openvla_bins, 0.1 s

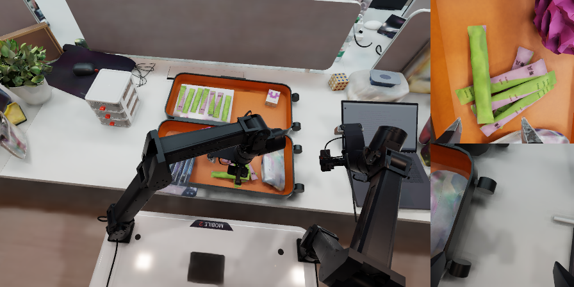R 375 43 749, -6 -5 100, 100 -5 6, 88. L 68 62 799, -15 31 94, 17 -93 34, 42. Camera 842, 2 -52 -85

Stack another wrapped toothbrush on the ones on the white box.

128 128 128 128 128 128 255 128 127 129 128 128 130 127
